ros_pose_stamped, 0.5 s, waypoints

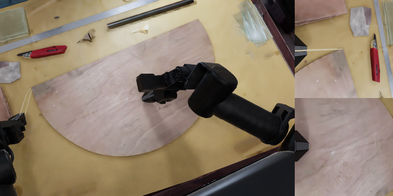R 362 -19 23, 11 55 -83, 99 -17 2, 0. L 434 384 75, 54 -15 -83, -28 -96 -1, 3. Camera 167 57 822, 24 -9 -97, -37 -93 0
right_pose: {position: {x: 0.3624, y: -0.0189, z: 0.0228}, orientation: {x: -0.730, y: -0.618, z: -0.228, w: 0.182}}
right_gripper: {position: 0.0000}
left_pose: {position: {x: 0.4339, y: 0.3842, z: 0.0747}, orientation: {x: 0.947, y: -0.135, z: 0.291, w: 0.037}}
left_gripper: {position: 0.0026}

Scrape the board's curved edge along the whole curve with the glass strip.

right_pose: {position: {x: 0.3565, y: -0.0236, z: 0.0129}, orientation: {x: -0.736, y: -0.615, z: -0.215, w: 0.183}}
left_pose: {position: {x: 0.3805, y: 0.3705, z: 0.0728}, orientation: {x: 0.950, y: -0.115, z: 0.288, w: 0.037}}
left_gripper: {position: 0.0000}
